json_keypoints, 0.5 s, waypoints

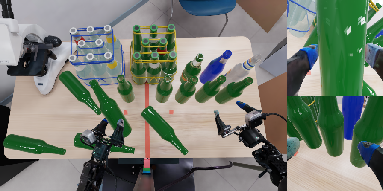R 277 -305 179, 86 40 -33, 39 -92 -8, 92. L 244 122 164, 93 -36 -3, -27 -76 59, 65. Camera 155 -4 873, 25 2 -97, -1 -100 -2
{"right": {"points": [173.7, -353.1, 218.4, 254.5, -253.9, 183.7, 298.6, -356.8, 174.3]}, "left": {"points": [132.0, 164.6, 167.1, 232.3, 89.4, 189.1, 255.7, 154.2, 138.8]}}

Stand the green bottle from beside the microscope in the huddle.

{"right": {"points": [189.5, -245.6, 277.2, 222.3, -122.6, 240.0, 294.2, -203.2, 207.7]}, "left": {"points": [147.4, 116.4, 168.6, 220.2, 20.3, 187.9, 248.8, 48.4, 168.4]}}
